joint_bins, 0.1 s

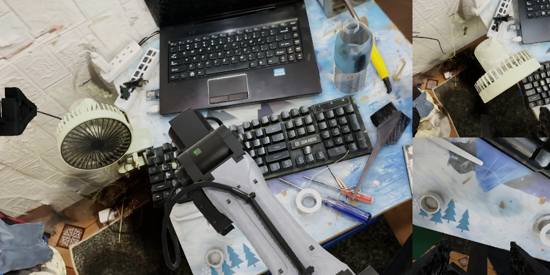R joints 39 81 63 -70 -2 -5, 182 -73 708, 1 6 -100, 69 -72 -4, 50. L joints 12 77 99 -83 6 10, 279 271 897, 48 0 -88, -1 -100 0, 94. Camera -3 -202 1434, 39 24 -89, 9 -97 -22

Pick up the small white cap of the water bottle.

135 130 125 133 129 130 137 128 128 128 128 128 128 255
